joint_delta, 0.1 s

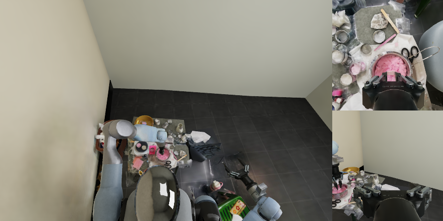R joints -93 70 102 117 28 -29 -74, 304 -454 302, 90 35 -25, 37 -93 4, 103. L joints -53 -86 112 -90 -82 32 27, 440 -10 58, -1 -7 -100, -99 10 1, 22. Camera -55 -10 1253, 62 -1 -78, 2 -100 3

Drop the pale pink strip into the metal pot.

L507497501505500499497513
